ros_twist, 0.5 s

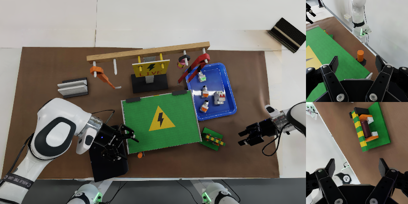R 370 -440 143, -45 58 -68, 44 -52 -73, 79. L 342 92 257, -48 -73 -48, -83 56 -2, 80. Camera 454 18 866, 15 -2 -99, 0 -100 2

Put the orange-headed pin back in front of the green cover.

right_twist: {linear: {x: 0.000, y: 0.000, z: 0.000}, angular: {x: 0.00, y: 0.00, z: 0.00}}
right_gripper: {position: 0.080}
left_twist: {linear: {x: 0.024, y: 0.035, z: 0.076}, angular: {x: 0.00, y: 0.00, z: -0.01}}
left_gripper: {position: 0.080}
